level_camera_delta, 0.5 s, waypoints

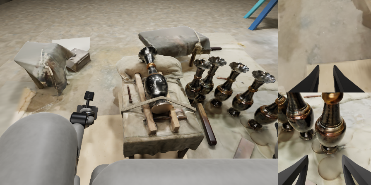R 652 546 323, 23 48 85, 96 1 -27, 51. L -275 633 481, -11 68 73, 98 19 -3, 21. Base. Camera 732, 0 71 70, 100 0 0

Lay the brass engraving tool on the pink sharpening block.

R475555424436488513488 L500500500500500500501 B500500500
